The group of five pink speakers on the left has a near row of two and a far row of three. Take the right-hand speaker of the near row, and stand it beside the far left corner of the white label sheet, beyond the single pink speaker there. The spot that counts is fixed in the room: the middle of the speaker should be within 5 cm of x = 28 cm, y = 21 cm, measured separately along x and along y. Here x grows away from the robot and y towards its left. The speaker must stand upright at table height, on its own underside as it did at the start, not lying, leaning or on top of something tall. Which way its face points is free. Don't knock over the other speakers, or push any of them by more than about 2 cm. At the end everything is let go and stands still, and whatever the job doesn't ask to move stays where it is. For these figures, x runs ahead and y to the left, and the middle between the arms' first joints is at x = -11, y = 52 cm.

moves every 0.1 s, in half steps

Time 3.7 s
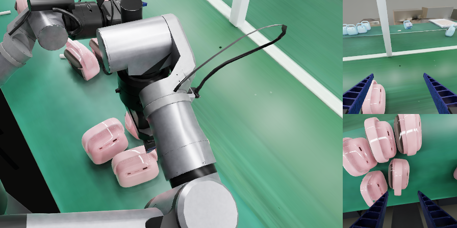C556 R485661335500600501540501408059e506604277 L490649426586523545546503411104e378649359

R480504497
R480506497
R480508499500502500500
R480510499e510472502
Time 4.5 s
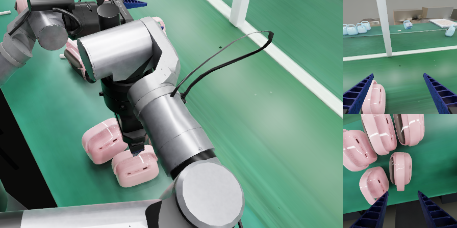C556 R478663334500600500537500407059e508598278 L490649426586523545546503411104e378649359

R488506498e507470505
R492504501e507468505
hold
hold
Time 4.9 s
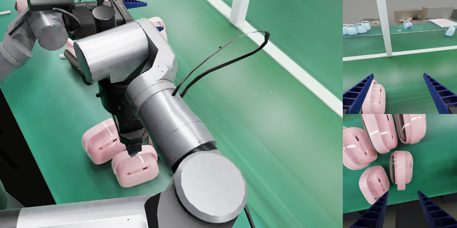C556 R477664334500600500537500407059e508595278 L490649426586523545546503411104e378649359

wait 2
R503516505498504500500
R507530509
R507544507500504500500
R505552505500506500500e496514501
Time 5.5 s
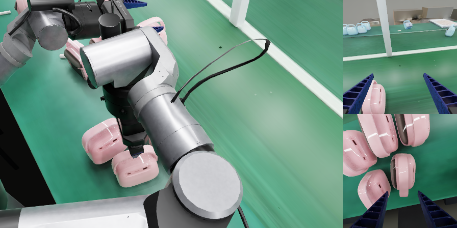C556 R478671336500600500534500406059e508597279 L490649426586523545546503411104e378649359

R502548500e496510501
R504540499
R502530500
R500522498
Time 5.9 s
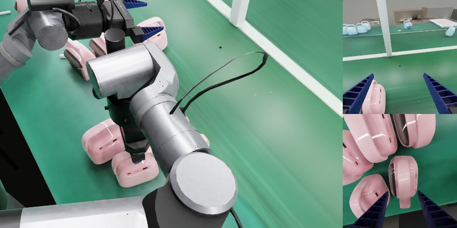C556 R478678336500600500533500405059e507599279 L490649426586523545546503411104e378649359

R500512500500498500460
R500506498500498500460
R500502500500500500460
R500502500500500500474
